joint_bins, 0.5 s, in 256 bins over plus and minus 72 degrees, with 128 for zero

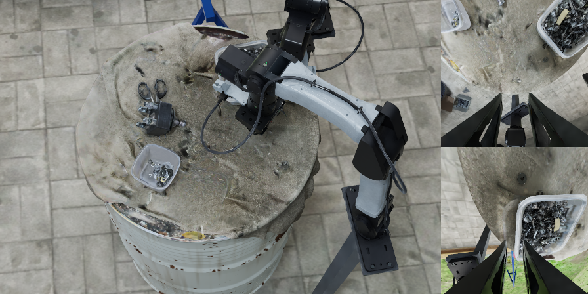R joints 64 78 52 -59 9 -29, 128 -112 83, 18 0 -98, 98 5 18, 28. L joints -44 100 98 -87 0 0, 227 89 188, 2 -2 -100, -70 -72 0, 43. Camera 409 686 1533, -6 -38 -92, -99 16 0

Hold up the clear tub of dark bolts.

126 132 120 141 128 126 70 128 128 128 128 128 128 111
